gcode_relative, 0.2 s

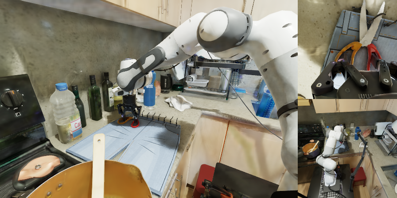R 670 -217 25, 2 0 -100, -97 -26 -2, 62. Camera 201 372 432, 47 -81 -34, -86 -51 1

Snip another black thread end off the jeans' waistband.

G91 G1 X-0.4 Y1.3 Z1.1 A-0.2 B0.3 C-0.3 S22.1
